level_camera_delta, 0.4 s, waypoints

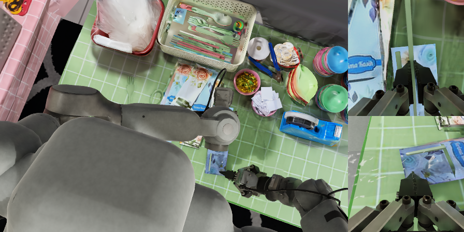R 140 1486 64, -70 67 26, 34 0 94, 0. L 140 1474 237, 10 97 23, 99 -6 -16, 4. Camera 1495, 0 99 15, 100 0 0

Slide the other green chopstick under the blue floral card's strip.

R501502498499500500500 L491501464499498500496
